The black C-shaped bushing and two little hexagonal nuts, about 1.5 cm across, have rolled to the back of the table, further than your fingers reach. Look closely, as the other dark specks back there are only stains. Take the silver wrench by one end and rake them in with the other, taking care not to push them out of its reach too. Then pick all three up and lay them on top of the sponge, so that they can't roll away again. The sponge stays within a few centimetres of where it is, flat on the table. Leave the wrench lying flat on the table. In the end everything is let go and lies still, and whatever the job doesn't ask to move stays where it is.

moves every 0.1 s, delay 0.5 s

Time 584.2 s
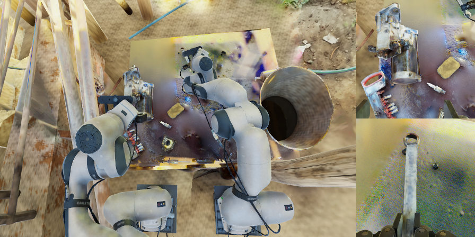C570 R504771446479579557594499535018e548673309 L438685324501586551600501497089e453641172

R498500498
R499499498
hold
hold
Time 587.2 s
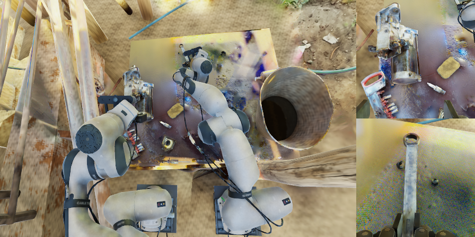C570 R502778457475572565594501535018e535694309 L438685324501586551600501497089e453641172

hold
hold
hold
hold
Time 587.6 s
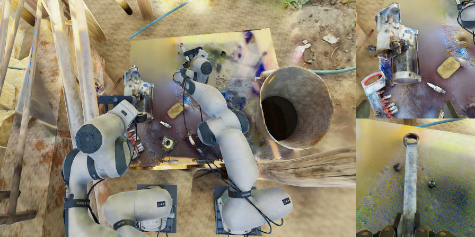C570 R503778458475570567594500534018e535696309 L438685324501586551600501497089e453641172

R500505499
R500510498
R500515498
R500517498
R500515500
R499513501
R499509502
R500508501
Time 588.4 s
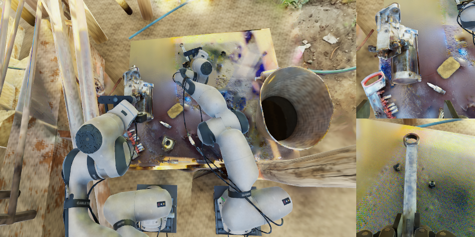C570 R503779458475570567594500534018e535697309 L438685324501586551600501497089e453641172

R500507501
R500506500
R500505500
R501504500
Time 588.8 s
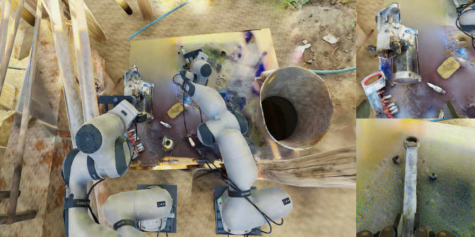C570 R503783457476571567594500534018e535700309 L438685324501586551600501497089e453641172

R501503500
R501503500
R501502500
R501502500
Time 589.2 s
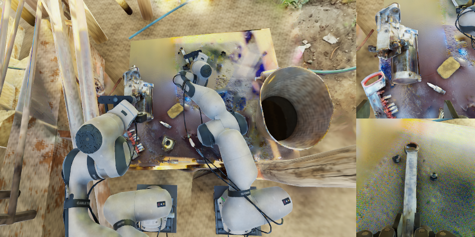C570 R502784457475570567594500535018e535701309 L438685324501586551600501497089e453641172

R501502500
R501502500
R501502500
R501502499
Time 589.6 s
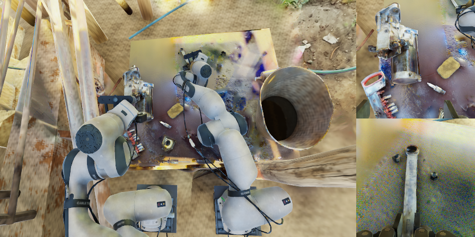C570 R502784458475570567594500535018e535702309 L438685324501586551600501497089e453641172

R501502499
R500502499
R500502499
R501501500498500499490
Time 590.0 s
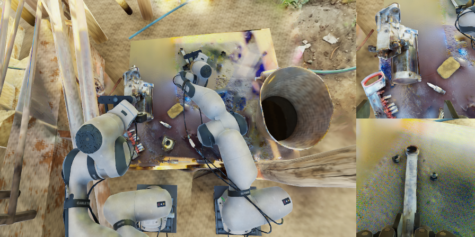C570 R502784458475570567594500535018e535703308 L438685324501586551600501497089e453641172

R501501500496501499490
R495501498495496498490
R489502495495490497490
R486501493496481498490
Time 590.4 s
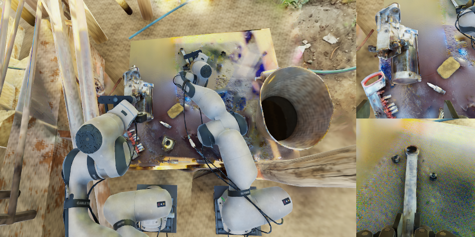C570 R502784458475570567594500534018e535703308 L438685324501586551600501497089e453641172

R487501492497474498490
R487501487498467499490
R487501482499463499490
R483501474499460500490
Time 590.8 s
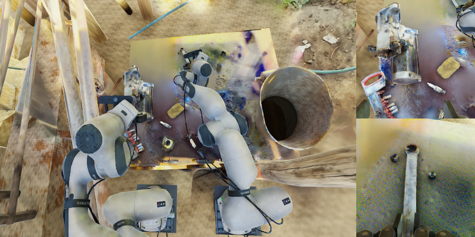C570 R503784458476572565594500535018e536703309 L438685324501586551600501497089e453641172

R479501466500458499490
R476501457500457499490
R473501451500456499490
R474501444499456499490
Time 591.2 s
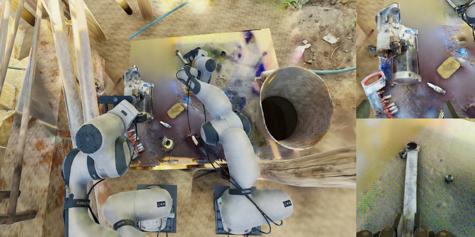C570 R500784456463574556584500555018e540703310 L438685324501586551600501497089e453641172

R475501440499457499490
R480501445499464499490
R483501450500470500490
R487494463500483503490
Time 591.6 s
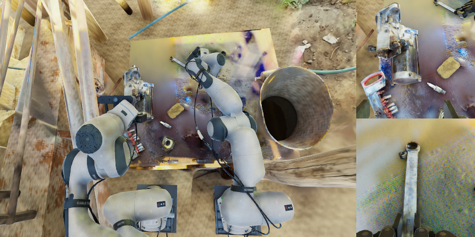C570 R498784449445574539558500582019e547702311 L438685324501586551600501497089e453641172

R490486471501493506490
R501478484501506509490
R510471497502517511490
R523471512503525508490
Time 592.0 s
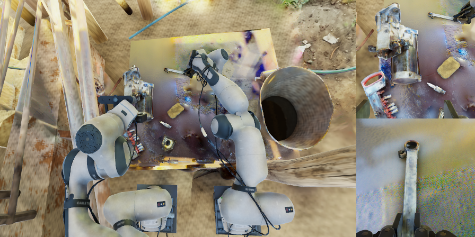C570 R494784437436575517526500597019e550700312 L438685324501586551600501497089e453641172

R533475522502530505490
R537480529502533503490
R538484533500535502490
R537486536500536502490
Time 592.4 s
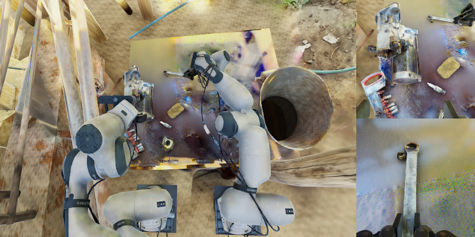C570 R495783435432571518525500597019e554694312 L438685324501586551600501497089e453641172

R537487539500537502490
R529489535500531501490
R520490532501526501490
R505491522502516501490
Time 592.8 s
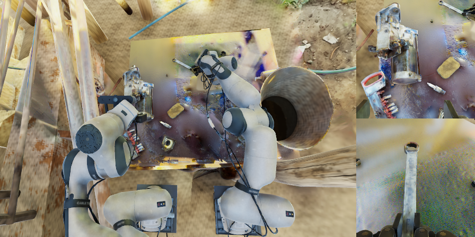C570 R509780446438566543556499583018e559687312 L438685324501586551600501497089e453641172

R496491515503509501490
R492491509502504501490
R493491506502502500490
R493490505
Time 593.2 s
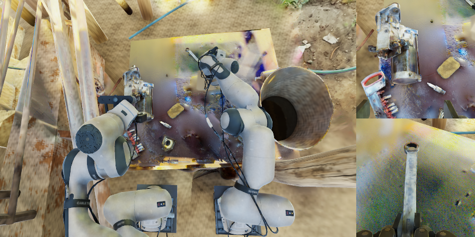C570 R523778456456566561581501559018e558688312 L438685324501586551600501497089e453641172

R492490504
R491492503
R494494501
R498497500
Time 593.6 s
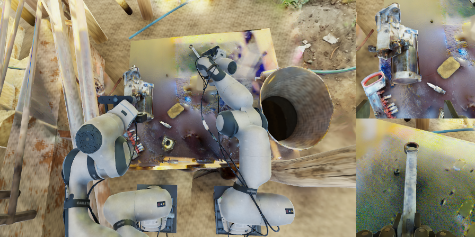C570 R525778459461565565586501550018e554692312 L438685324501586551600501497089e453641172

hold
R503500499
R503500499
hold
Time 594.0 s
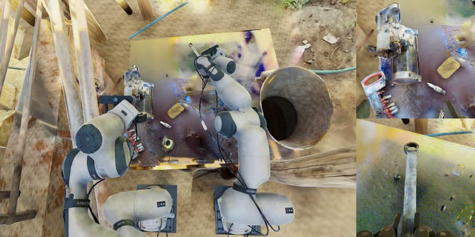C570 R524776460462564566587500550018e553692312 L438685324501586551600501497089e453641172

hold
hold
R501502498e500498500
R502508496497501500490e496501500
